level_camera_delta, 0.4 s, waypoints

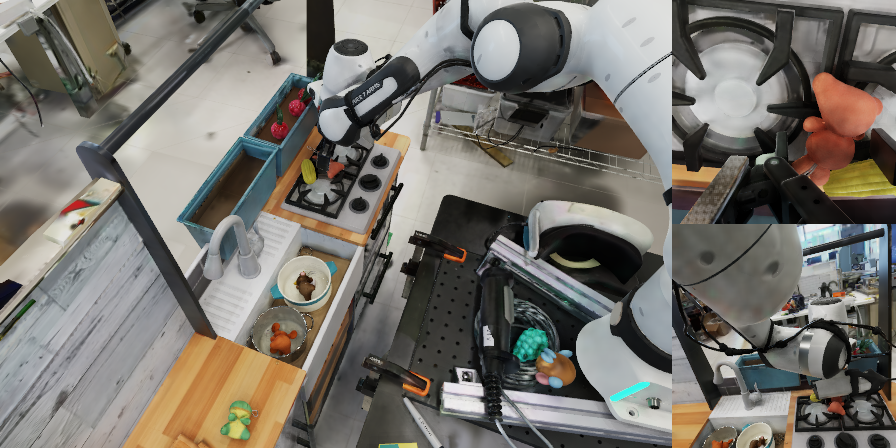R -25 859 850, -16 99 7, -25 3 -97, 63. Camera 1017, 0 80 60, 100 0 0

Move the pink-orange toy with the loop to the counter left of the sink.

R500499500500500500441
